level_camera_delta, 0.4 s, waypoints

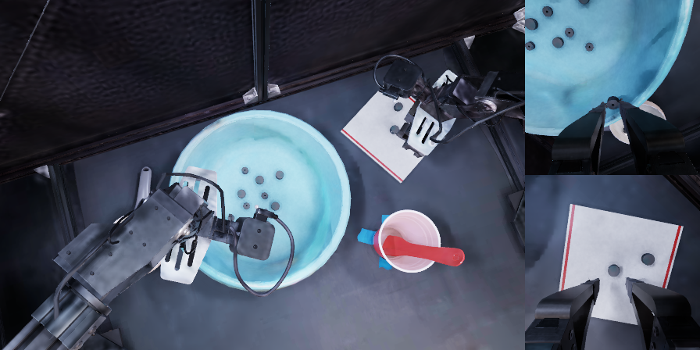R 272 706 239, -20 97 12, 53 1 85, 29. L -99 615 43, 0 100 1, -20 1 -98, 12. Camera 751, 0 98 20, 100 0 0

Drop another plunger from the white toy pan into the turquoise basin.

R495525504500500500501 L567576519499501501488
